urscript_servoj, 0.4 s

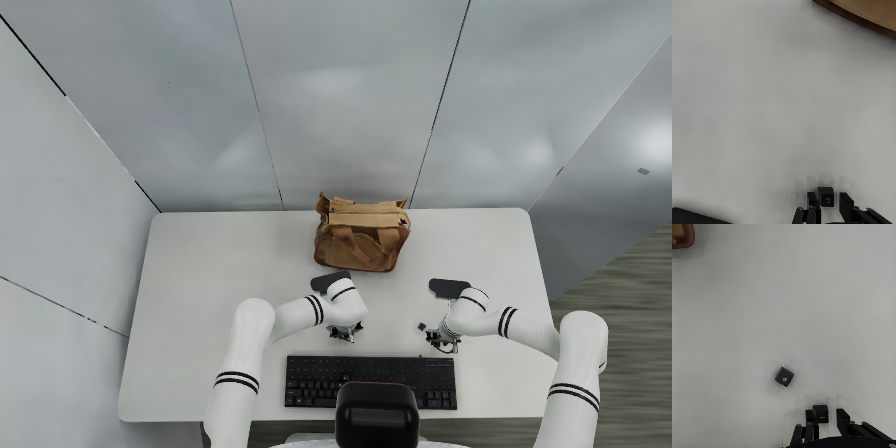R joints 58 82 -157 -80 -103 -60 -119, 311 -203 33, 0 0 -100, -6 -100 0, 25. L joints -77 -107 153 53 99 66 103, 327 46 31, 0 -1 -100, 27 -96 0, 25. Camera 67 53 1246, 43 2 -90, 2 -100 -1
servoj([1.0044, 1.4233, -2.7429, -1.3942, -1.7918, -1.0467, -2.0856]) # right
rq_move(153) # right
servoj([-1.3419, -1.8759, 2.6640, 0.9298, 1.7326, 1.1446, 1.8055]) # left
rq_move(153) # left

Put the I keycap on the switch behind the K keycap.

servoj([0.9953, 1.4347, -2.7330, -1.3890, -1.8049, -1.0545, -2.0861]) # right
rq_move(149) # right
rq_move(148) # left
